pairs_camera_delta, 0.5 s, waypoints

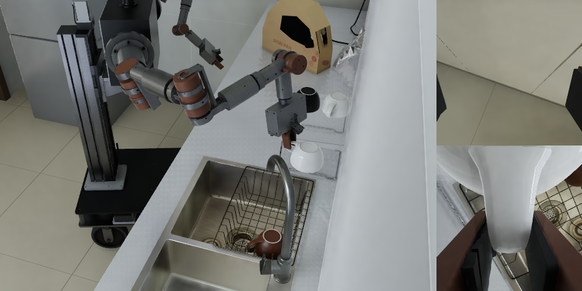R 230 -9 1488, 16 87 47, -70 44 -56, 18. L 12 -457 2569, 69 55 47, 3 63 -78, 72. Base. Head -49 40. Camera 1136, 0 -78 -63

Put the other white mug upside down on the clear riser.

R: position x=+11 y=-13 z=-5 rotation rx=-0.1 ry=-16.1 rz=-13.0 grip=-18 | L: position x=+0 y=+0 z=+0 | base forward=+0 left=+0 turn_left=+0.0 | head pan=+0.1 tilt=-0.1
